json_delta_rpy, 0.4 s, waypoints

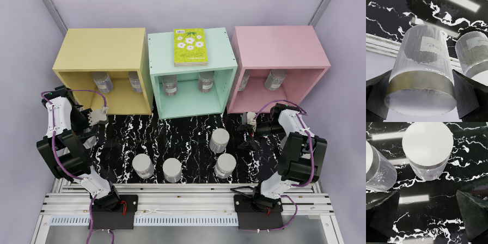R 262 -239 115, 7 86 -51, 100 -8 0, 87. L 270 462 133, 0 -7 -100, -94 -35 2, 81. Camera -144 4 974, 49 1 -87, 0 -100 -1

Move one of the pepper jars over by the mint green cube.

{"right": {"position": {"x": -0.1, "y": 0.0, "z": 0.0}, "rotation": {"roll": 0.0, "pitch": 0.1, "yaw": 0.0}}, "left": {"position": {"x": 6.5, "y": -6.3, "z": -4.2}, "rotation": {"roll": 0.8, "pitch": -2.5, "yaw": -9.8}, "grip": 0.57}}
